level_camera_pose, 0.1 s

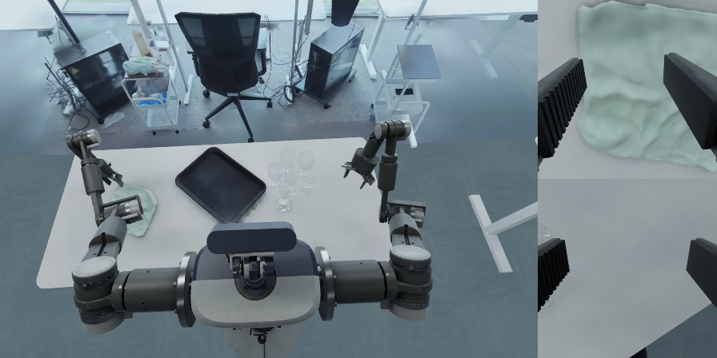R 369 1082 574, -1 100 -4, 75 -2 -66, 74. L -727 1207 629, 1 100 1, 99 -1 -11, 53. Camera 1313, 0 88 48, 100 0 0
R592770393499600496575498434074 L318802407501600501599499489053

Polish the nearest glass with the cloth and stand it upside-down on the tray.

R592770393499600495575498434074 L309816403500600500599500485055
